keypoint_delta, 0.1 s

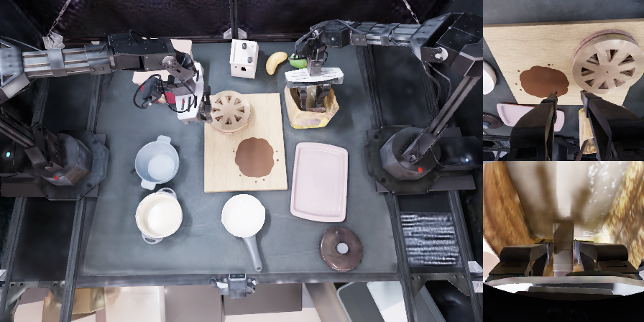R 193 820 434, 3 90 -43, 100 1 10, 24. L -86 723 364, 24 96 -11, 0 11 99, 25. Camera 874, 0 95 32, 100 1 0

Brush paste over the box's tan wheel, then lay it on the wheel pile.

R500500500524500502476499497 L497494500502499496502500505
